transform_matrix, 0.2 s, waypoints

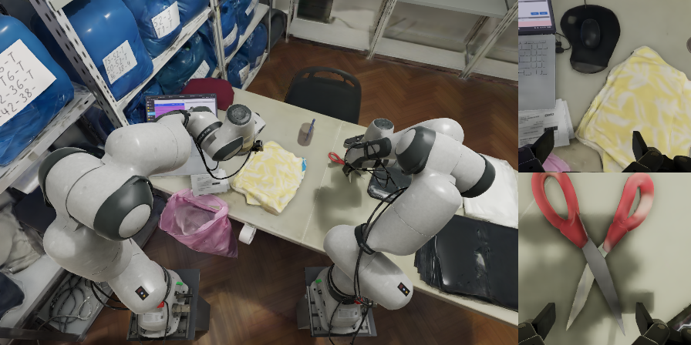R 506 -497 18, 0 0 -100, 30 -95 0, 89. L 480 19 234, 31 0 -95, -2 -100 0, 89. Camera -177 -19 1164, 52 -2 -86, -2 -100 1
right matrix: 0.954 0.301 0.001 0.506 0.301 -0.954 0.005 -0.497 0.003 -0.004 -1.000 0.018; gripper: 0.089
left matrix: 0.951 -0.022 0.310 0.480 -0.023 -1.000 -0.003 0.019 0.310 -0.005 -0.951 0.234; gripper: 0.089

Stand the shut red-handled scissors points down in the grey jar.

right matrix: 0.953 0.302 -0.002 0.505 0.302 -0.953 -0.001 -0.497 -0.002 0.000 -1.000 0.018
left matrix: 0.959 -0.013 0.282 0.458 -0.012 -1.000 -0.003 0.037 0.282 0.000 -0.960 0.238
